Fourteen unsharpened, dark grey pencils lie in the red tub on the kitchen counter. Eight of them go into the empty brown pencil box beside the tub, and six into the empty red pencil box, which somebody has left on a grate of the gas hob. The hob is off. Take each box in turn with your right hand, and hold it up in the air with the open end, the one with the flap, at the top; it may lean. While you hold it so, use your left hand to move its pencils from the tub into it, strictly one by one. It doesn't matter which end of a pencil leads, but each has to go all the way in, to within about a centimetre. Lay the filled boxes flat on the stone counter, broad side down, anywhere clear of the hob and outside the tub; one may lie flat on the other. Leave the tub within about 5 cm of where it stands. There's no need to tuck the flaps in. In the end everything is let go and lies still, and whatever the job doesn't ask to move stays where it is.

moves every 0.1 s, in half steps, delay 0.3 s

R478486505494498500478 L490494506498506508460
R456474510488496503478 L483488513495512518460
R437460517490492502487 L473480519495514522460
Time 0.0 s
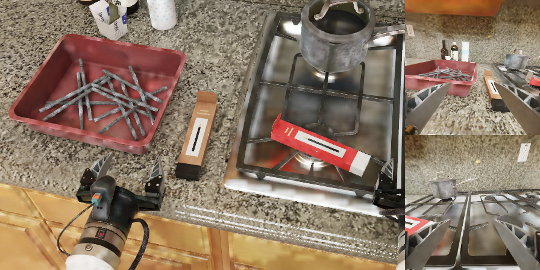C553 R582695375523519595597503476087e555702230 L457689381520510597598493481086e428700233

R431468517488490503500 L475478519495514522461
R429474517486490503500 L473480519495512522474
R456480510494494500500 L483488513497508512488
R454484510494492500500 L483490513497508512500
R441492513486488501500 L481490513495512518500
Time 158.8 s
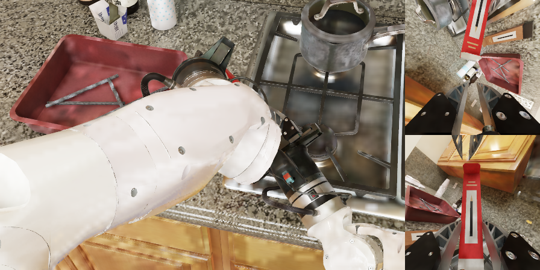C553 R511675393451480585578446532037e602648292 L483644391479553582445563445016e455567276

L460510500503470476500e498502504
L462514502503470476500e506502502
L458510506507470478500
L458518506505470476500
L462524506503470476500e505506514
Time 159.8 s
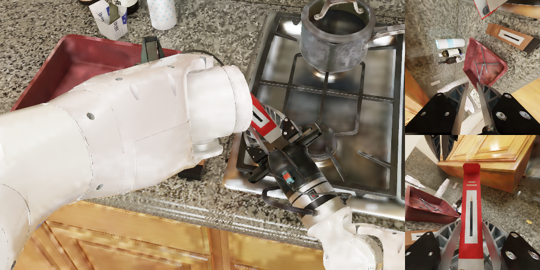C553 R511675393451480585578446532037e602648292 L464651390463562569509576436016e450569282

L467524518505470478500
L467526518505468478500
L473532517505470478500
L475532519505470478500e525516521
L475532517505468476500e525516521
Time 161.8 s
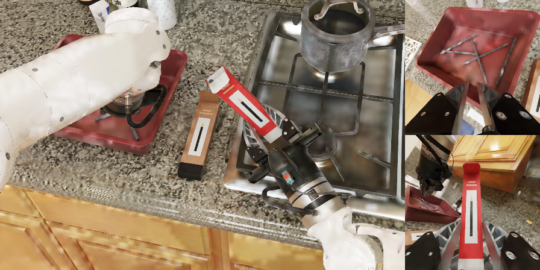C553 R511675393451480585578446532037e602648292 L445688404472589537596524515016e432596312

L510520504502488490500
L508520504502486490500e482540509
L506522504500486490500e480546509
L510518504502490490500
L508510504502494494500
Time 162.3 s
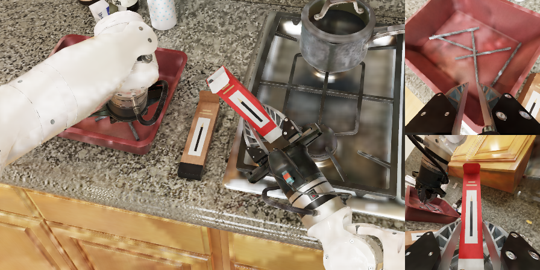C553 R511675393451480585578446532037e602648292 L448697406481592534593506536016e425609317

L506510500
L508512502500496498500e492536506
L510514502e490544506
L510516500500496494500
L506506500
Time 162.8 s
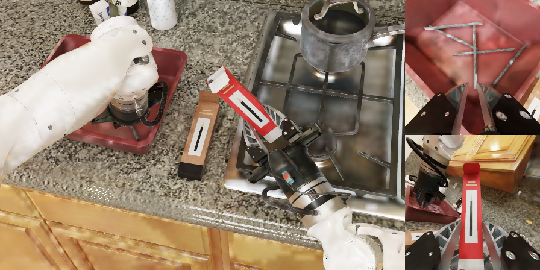C553 R511675393451480585578446532037e602648292 L449700407483593533591501542016e422616318

hold
hold
hold
hold
L500508504504500502500
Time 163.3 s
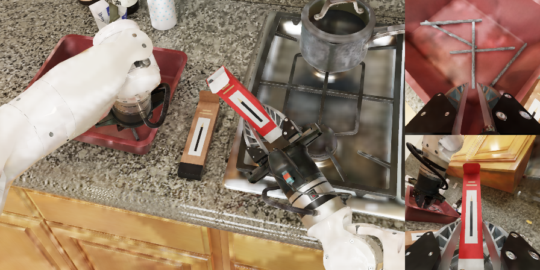C553 R511675393451480585578446532037e602648292 L450702407484593533590499544016e421621319

L498516510508500504500
L494526508506500506500
L494526508e496532504
L496522508502500502500e496534504
L500514502
L496510502
L500510504
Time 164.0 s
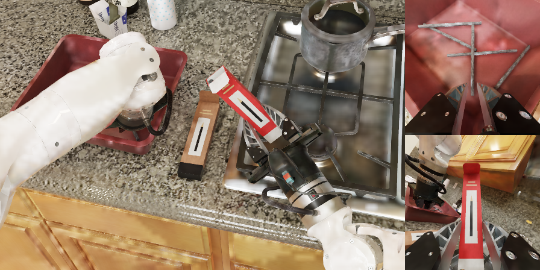C553 R511675393451480585578446532037e602648292 L450706410482591538590500544016e421624319

L496514506
L498512506
L498512504e500518502
L498512504e500520502
L500508500500500500492
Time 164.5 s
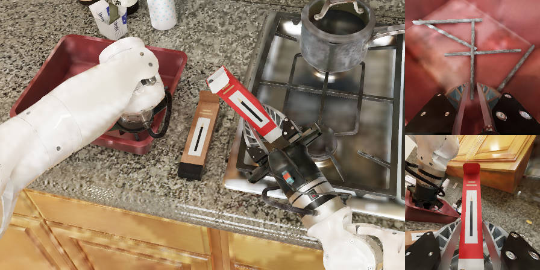C553 R511675393451480585578446532037e602648292 L449709411482591538590499545016e420627320

L496502500500500502492
L498502498500500502489
L498502498500500502491
L500502498500500500493
L498502498500500500495
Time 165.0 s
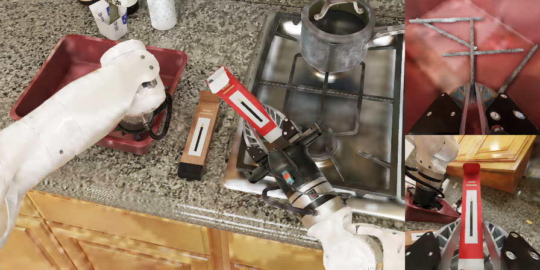C553 R511675393451480585578446532037e602648292 L449711412482591538590499544008e421630320

L498502498500500500495
hold
hold
hold
hold
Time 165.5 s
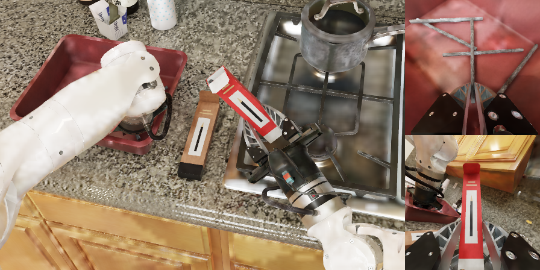C553 R511675393451480585578446532037e602648292 L449711412482590539590499544006e420630320

L500486500
L500470500
L502446502500506506494
L504434502500512510494
L508434502499522516494
L510442502497530520494
L508446502497532522494
L506450502497530524494
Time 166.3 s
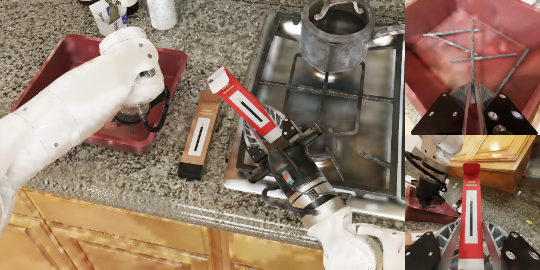C553 R511675393451480585578446532037e602648292 L448703411479590538591504541006e420626319

L506450502499530524494
L508450500499532524494
L506450498497532524494
L506450498497532526494e511454489
L508450500499532526494e513448487
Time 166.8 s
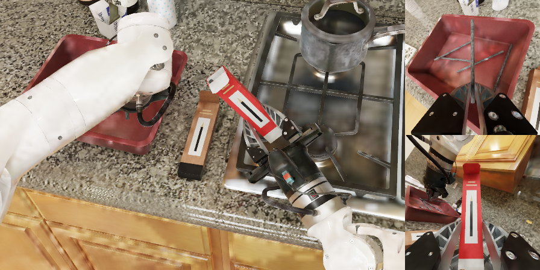C553 R511675393451480585578446532037e602648292 L449690411472586542596525513006e422619319

L508448500499532526494
L506450498497530524494
L512450497497532524494
L514450497497532524494e511448479
L512452495497532524494e536408464
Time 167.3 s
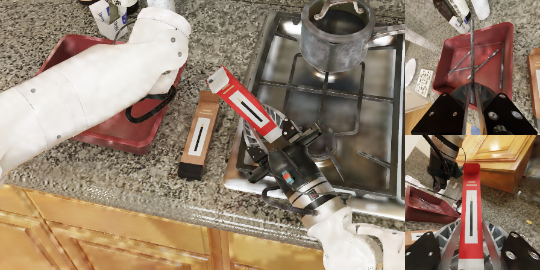C553 R511675393451480585578446532037e602648292 L449680410466581548589545488006e423610317

L506446498499532526494
L498446496499530526494
L502450494497528526494e548426454
L506450494497530526494e544438456
L506448496499530526494
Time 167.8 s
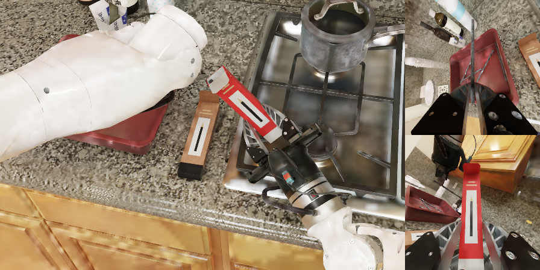C553 R511675393451480585578446532037e602648292 L452667409464574557568562461006e429594310

L506452492497530526494
L513456489495530524494e516464461
L514454491497530524494
L514452493497530524494
L514456491497530524494e534460448
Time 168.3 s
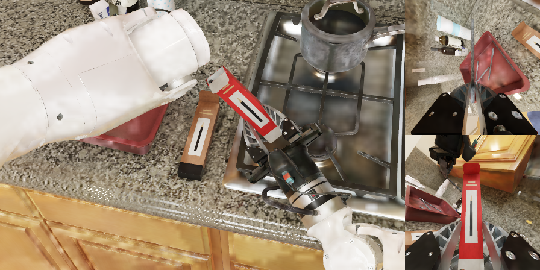C553 R511675393451480585578446532037e602648292 L453656408465568564539573444006e436581300

L516454491499530524494e543458444
L510450490499530526494
L510452490497530526494
L515454489497530526494
L517456489497530524494
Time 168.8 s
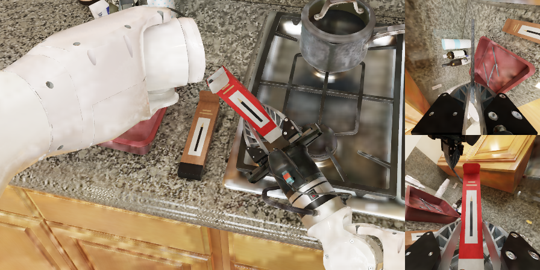C553 R511675393451480585578446532037e602648292 L457647406469563571510577436006e442573290

L517456487497530524494
L517456487497530524494
L519458487497530526494
L519458487497530526494
L521458487497530524494
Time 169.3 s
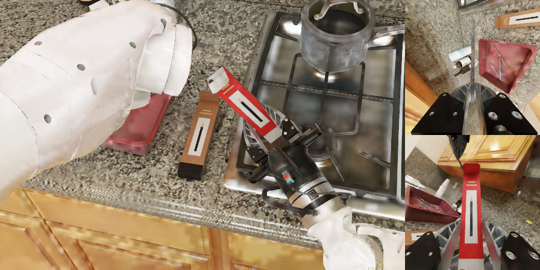C553 R511675393451480585578446532037e602648292 L460635404477559577471572437006e445567278

L523458487497530524494
L525460485497530524494
L529466485499528522494
L531470484499526522494
L527482487499518514494
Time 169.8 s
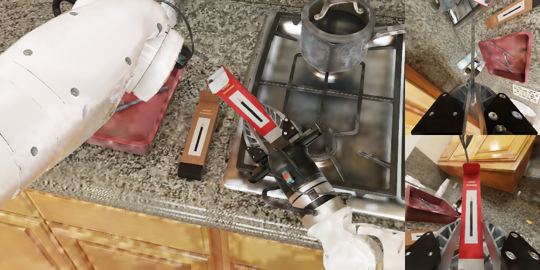C553 R511675393451480585578446532037e602648292 L466626401486558581440560447006e445565270

L522490491500508506494e496500494
L518494493500506504494
L514496495
L508498498
L506496498
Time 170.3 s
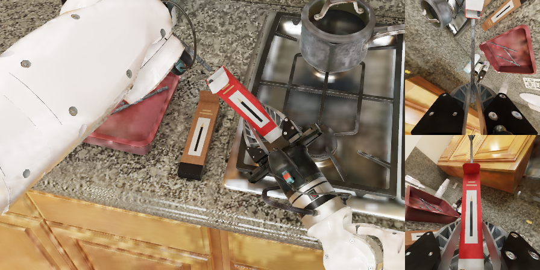C553 R511675393451480585578446532037e602648292 L471621398491557582426551456006e445564266

L504496498
L504496500
L504496500
L504498500
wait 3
L504504500
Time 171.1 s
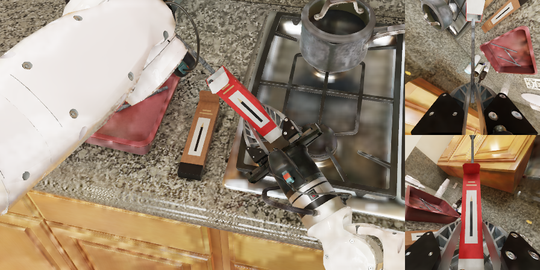C553 R511675393451480585578446532037e602648292 L472621397492557582425550458006e445564266

L508508502
L516520501
L520530499
L530548497
L538558494
L544568492
L544568494
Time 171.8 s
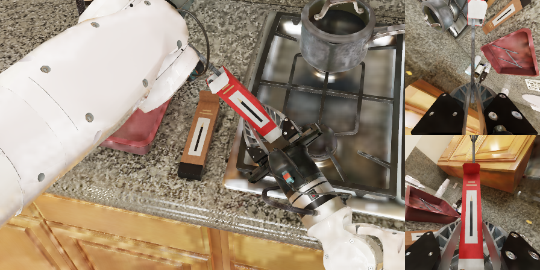C553 R511675393451480585578446532037e602648292 L475624398492557582425551458006e447564268

L534556494
L530550495e509508528
L528544497e507508528
L528544495
L522534495
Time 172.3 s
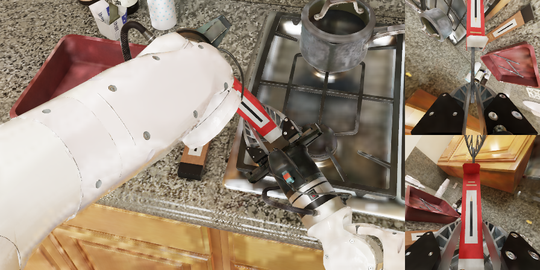C553 R511675393451480585578446532037e602648292 L484637396492557582425550458006e452566272

L516526497
L512522497
L510520498
L510518498
L510518498
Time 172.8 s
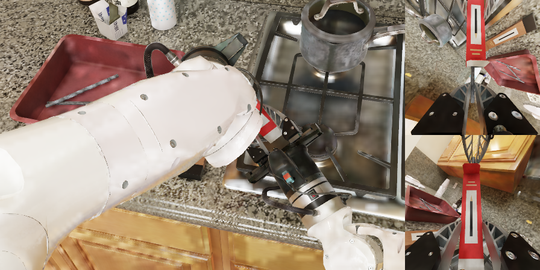C553 R511675393451480585578446532037e602648292 L490645396492557582425550458006e455567277

L510518498
L510518498
L508514498
L504508498
L500504498
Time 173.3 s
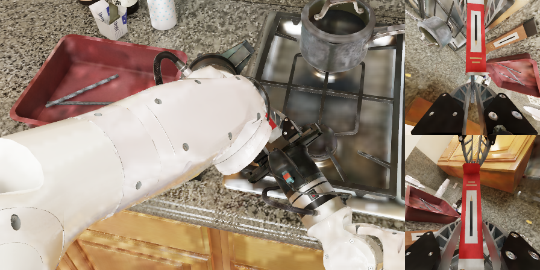C553 R511675393451480585578446532037e602648292 L492649396492557582425550458006e457568279

L500504500
L500504500
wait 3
L500502500500500500514
L500502500500500500511
L498502498500498500508
L498500498
hold
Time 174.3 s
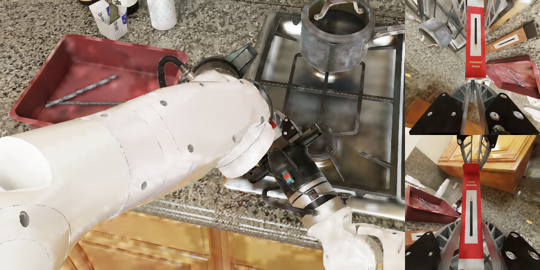C553 R511675393451480585578446532037e602648292 L493650395492557582425550458012e457569280

hold
L484490495498496496500
L467478490496494492500
L446484495493486484500
L432498501489478479500
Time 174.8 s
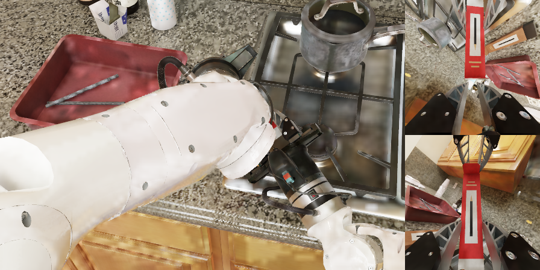C553 R511675393451480585578446532037e602648292 L493650395492557582425550457016e458569280

L428518509485474477500
L433526519487476477500
L457520514491484484500e463512526
L459524516491484484500e461514528
L453530520489480479500
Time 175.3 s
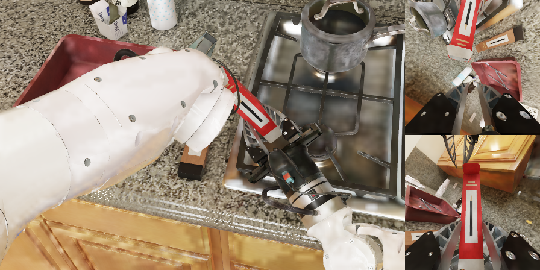C553 R511675393451480585578446532037e602648292 L481649394490565575439556444016e448568279

L459524516491484484500
L461524518491482484500
L455536522489478479500
L459528520491484484500
L461528518491484484500
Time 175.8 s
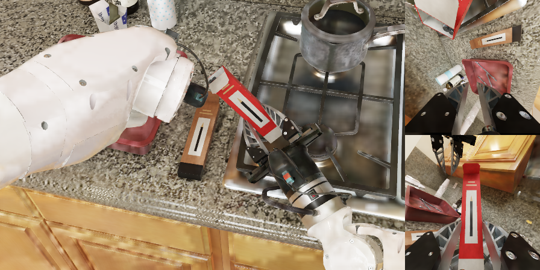C553 R511675393451480585578446532037e602648292 L469657398490574567459558430016e439572286

L455534522489478481500
L459528518491482486500
L463528522493484484500e471528527
L457538524489480479500e464538534
L463532518491482484500
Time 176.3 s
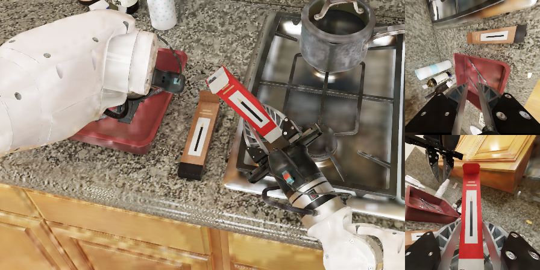C553 R511675393451480585578446532037e602648292 L459665403491581558480556419016e433577293

L467528522491484484500
L461538526489478479500
L463530520493482484500
L465532520491484484500
L459540526489478479500
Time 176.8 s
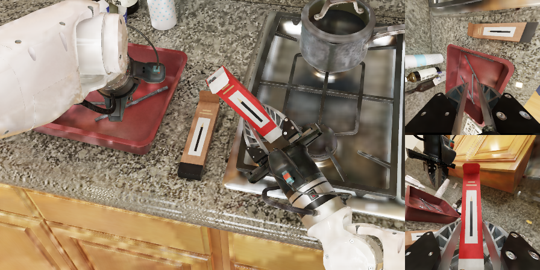C553 R511675393451480585578446532037e602648292 L451674407496587550500550413016e428584300

L463532522491482486500
L467530522493484486500
L465540526489480479500
L465536518491484484500
L469532522493484486500
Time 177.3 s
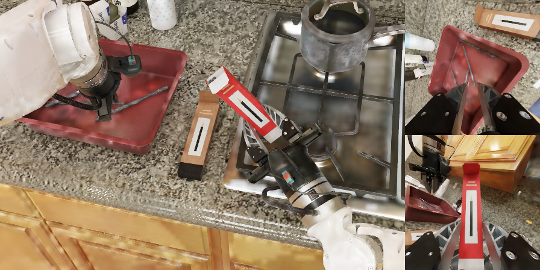C553 R511675393451480585578446532037e602648292 L443683412502591542520541411016e424593307

L475534521491482482500
L469538520491482486500
L477528519495486488500
L485524517498490490500e493542516
L487522513498492492500
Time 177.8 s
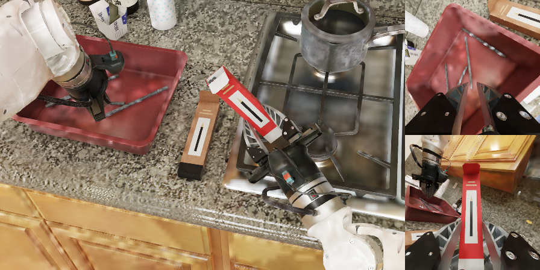C553 R511675393451480585578446532037e602648292 L436693416510593535539528412016e423604314

L488518509498492492500
L490514508498492494500
L492508506
L494506506
L498508504498498498500
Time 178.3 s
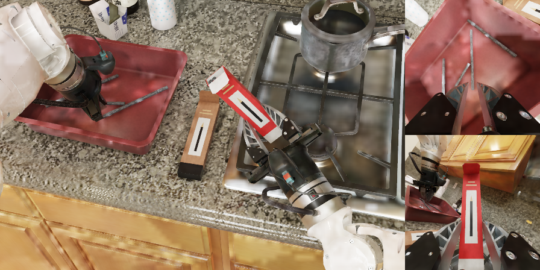C553 R511675393451480585578446532037e602648292 L433698419514593533546523414016e423612317

L498514504
L496512506
L496506504
hold
hold
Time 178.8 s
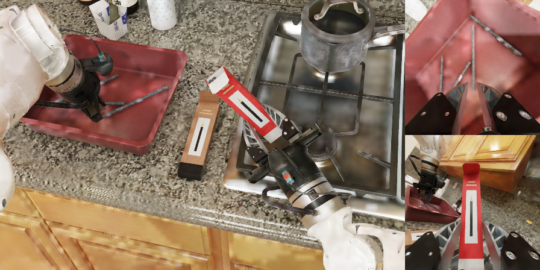C553 R511675393451480585578446532037e602648292 L432702420515594531549521415016e424616319

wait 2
L504508504500498498500
L506516508
L506526510
L507530512
L504530510
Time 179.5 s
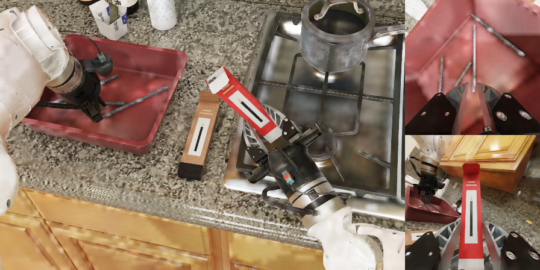C553 R511675393451480585578446532037e602648292 L432703421515594532550520416016e425618320

L502526510
L500518508
L500512506
L500506502
L500504500
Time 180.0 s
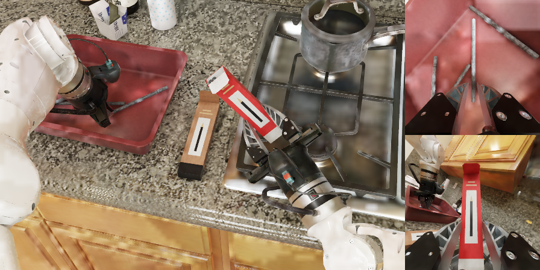C553 R511675393451480585578446532037e602648292 L434710423516594531550520416016e428624322

L500504498500500498492
L500504498500500498492
L498504498500500500489
L496504498500500500491
L496502498500500500494
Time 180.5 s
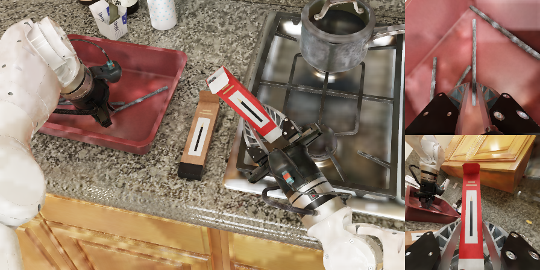C553 R511675393451480585578446532037e602648292 L434710424516593532550520416013e429626322

L496502498500500500495
L498502498500500500495
L498488498
L500472498
L502442500502504506494
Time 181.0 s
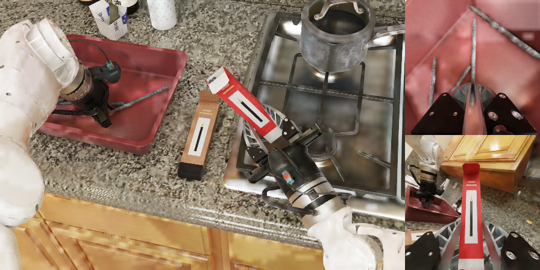C553 R511675393451480585578446532037e602648292 L434710424517593532550520416006e428625322

L504420502504508510494
L508406500507516518494
L510402496509520524494
L522400493513524525494e492420466
L522402491513526527494e492426464
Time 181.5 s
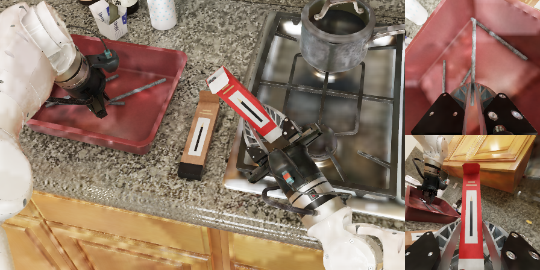C553 R511675393451480585578446532038e602648292 L434699423513594533545524414006e428617320

L531404484511526525494
L531404484511526527494
L531406482511526529494
L533408480513526529494
L537408478513526527494
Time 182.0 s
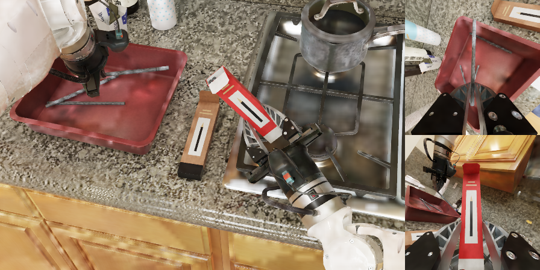C553 R511675393451480585578446532038e602648292 L436678421499592540522539411006e427600313

L539410476511526527494e510450455
L541414474511524529494e510456457
L551416470511524527494
L554418467511526527494
L552418465511526527494
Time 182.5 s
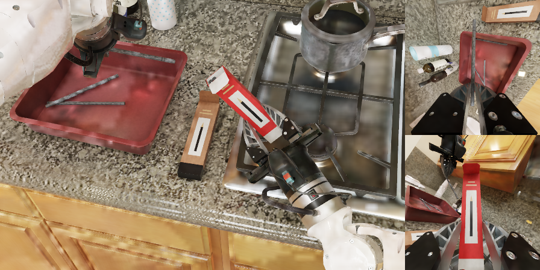C553 R511675393451480585578446532038e602648292 L443656416485585551490550414006e431585303

L554422463511526527494
L558426461511526529494
L562432459511526529494
L564436457511526527494
L552454465509520522494e510482465
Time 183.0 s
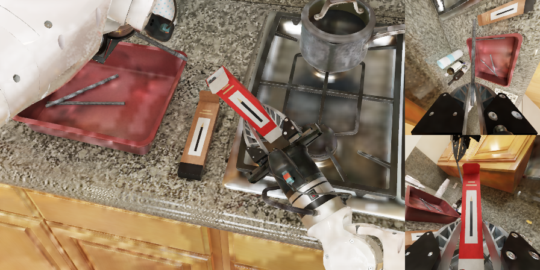C553 R511675393451480585578446532038e602648292 L456634408477573564457552426006e436574290

L541474476507512514494e507492482
L529488483504508508494
L523484487504506508494
L521486489502506506494
L516490493502504504494
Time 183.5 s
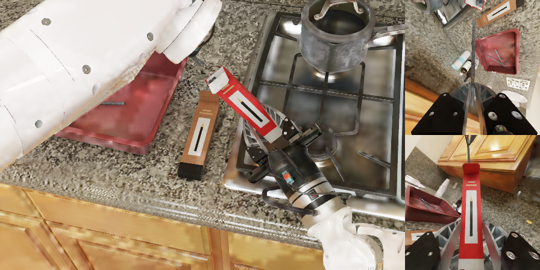C553 R511675393451480585578446532038e602648292 L468623400475564573437547438006e440569281

L514492493502504504494
L516494493
L518494491502504504494
L518496491
L514496495
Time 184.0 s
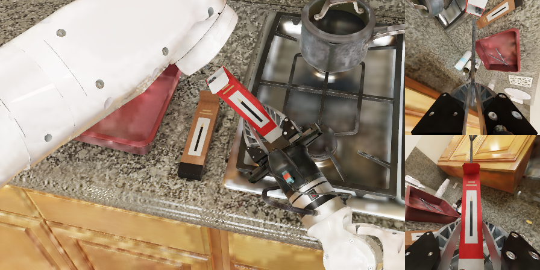C553 R511675393451480585578446532038e602648292 L471621398475562575433545441006e442568279

L508496498
L504496498
L504496498
L504496498
L504498498
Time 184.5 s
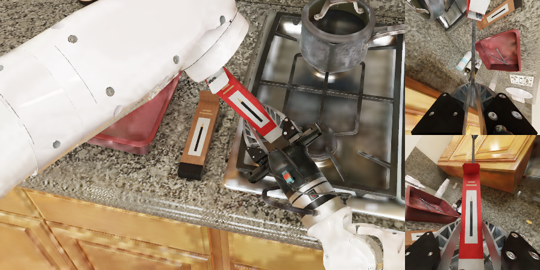C553 R511675393451480585578446532038e602648292 L473621397475561576432544442006e443568278

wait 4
L504504502
L508510504
L514520503500500498494
L516524501
L524538497
L532548496
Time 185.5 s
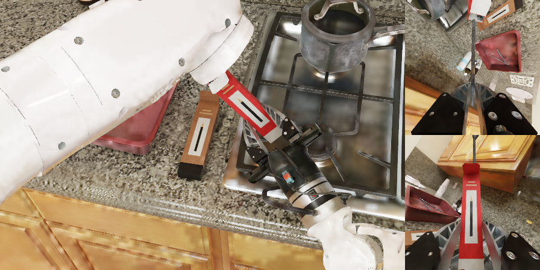C553 R511675393451480585578446532038e602648292 L475622397475560576432545442006e444568279

L536562492
L536566490
L528556491
L526550493e505512526
L524544495e505512526
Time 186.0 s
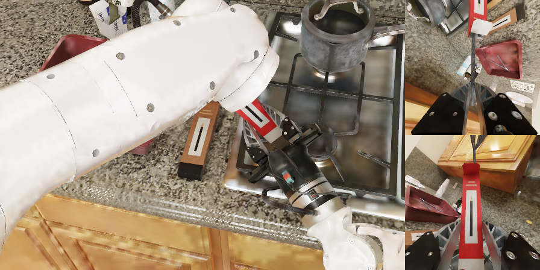C553 R511675393451480585578446532038e602648292 L481631396476560576432546442006e447569282

L524546493
L520534495
L514524495
L512520497
L510518500
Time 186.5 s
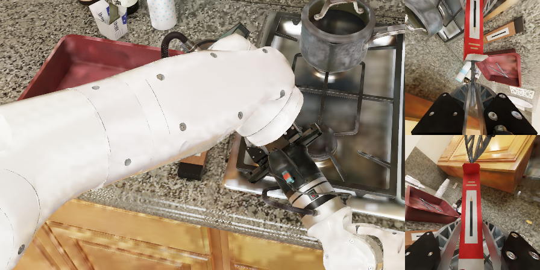C553 R511675393451480585578446532038e602648292 L487643394476560576432545442006e451571287

L510518500
L510514500
L510514500
L510514500
L508512500
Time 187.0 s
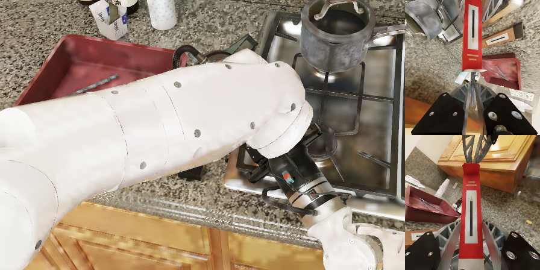C553 R511675393451480585578446532038e602648292 L490648393476560576432545442006e453573289

L504506500
hold
hold
hold
L500500502500500498514
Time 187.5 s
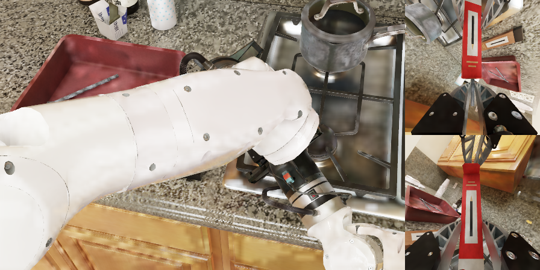C553 R511675393451480585578446532038e602648292 L492650393476561576432545442006e454573291

L500500502500500498511
L500500500500500498508
hold
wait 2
L478490497500496496500
L456478494500492492500
